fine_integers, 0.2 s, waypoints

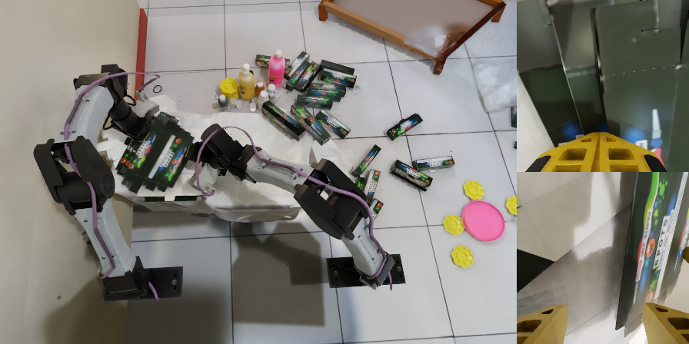R 345 156 32, 25 69 -67, 23 63 74, 50. L 434 334 34, -6 -4 -100, -52 -85 6, 0. Camera 33 -8 846, 31 -2 -95, -5 -100 0
34519,15551,3162,4788,27121,11966,5022,43368,33377,3373,29711,-8370,-659,0

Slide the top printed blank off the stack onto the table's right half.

35209,16351,2695,4712,26935,12179,4954,43336,33381,3873,29785,-8252,-265,0
